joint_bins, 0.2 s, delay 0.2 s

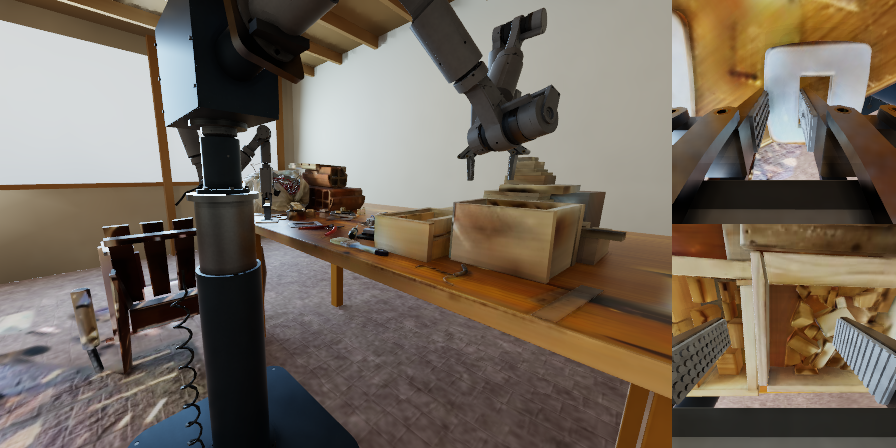R joints -55 76 119 -106 20 147 -1, 456 -421 186, 0 -3 -100, -1 -100 3, 81. L joints 69 113 -77 -122 2 139 0, 238 325 29, -1 2 -100, -54 -84 -1, 25. Camera -275 -659 200, 66 73 -18, 74 -67 0

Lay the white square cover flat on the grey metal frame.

128 128 128 128 128 128 128 255 109 128 128 154 116 118 104 61
